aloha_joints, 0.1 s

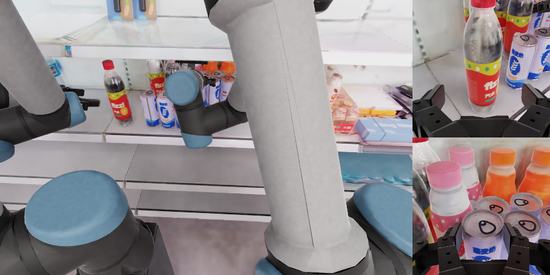R joints -149 -54 123 -220 -121 16, 530 97 139, 91 -6 -41, -6 -100 0, 46. L joints -144 -73 142 -188 -147 56, 382 417 147, 71 -53 -47, -59 -80 0, 85. Camera -151 39 501, 73 3 -69, 5 -100 1
[-2.514, -1.278, 2.472, -3.276, -2.573, 0.979, 1.00, -2.598, -0.951, 2.148, -3.839, -2.119, 0.274, 0.54]

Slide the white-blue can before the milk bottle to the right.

[-2.514, -1.278, 2.472, -3.276, -2.573, 0.979, 1.00, -2.587, -0.959, 2.175, -3.852, -2.135, 0.284, 0.08]
